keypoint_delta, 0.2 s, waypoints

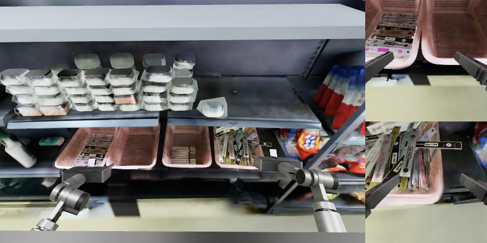R 393 727 483, 6 70 71, 100 0 -8, 92. L -396 746 455, -2 68 73, 100 1 1, 92. Base. Camera 871, 0 70 71, 100 0 0

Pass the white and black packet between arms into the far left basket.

R501500500499500499499500500 L500500500500500500500500500 B510503500
